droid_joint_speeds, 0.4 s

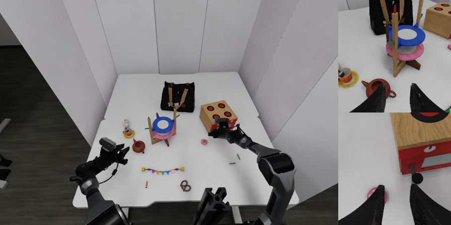R joints 10 110 -70 -3 12 10, 489 -189 121, 66 17 -73, 14 -98 -11, 29. L joints 39 65 -38 -75 63 107, 303 305 255, 77 -46 -44, -51 -86 -1, 26. Camera -129 78 961, 68 1 -73, 0 -100 -2

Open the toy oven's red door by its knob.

[-0.04, 0.00, -0.05, 0.02, 0.12, -0.14, 0.71, 0.00, 0.00, 0.00, 0.00, 0.00, 0.00, 0.73]
